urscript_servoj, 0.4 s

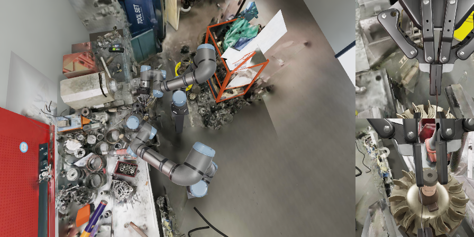R joints -101 -66 -146 -49 141 -80, 295 -331 1060, 25 74 -62, 95 -30 2, 3. L joints -132 -106 -97 -46 62 57, 315 -283 1097, -8 -56 -83, -97 24 -7, 18. Camera 125 226 2312, -6 -31 -95, -98 19 0
servoj([-1.7615, -1.1499, -2.5448, -0.8578, 2.4563, -1.3985]) # right
rq_move(246) # right
servoj([-2.3024, -1.8517, -1.6915, -0.8008, 1.0908, 1.0031]) # left
rq_move(203) # left

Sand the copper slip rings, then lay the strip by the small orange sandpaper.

servoj([-1.6315, -1.1307, -2.5796, -0.6843, 2.4262, -1.2005]) # right
rq_move(255) # right
servoj([-2.3021, -1.8516, -1.6912, -0.8012, 1.0918, 1.0031]) # left
rq_move(254) # left
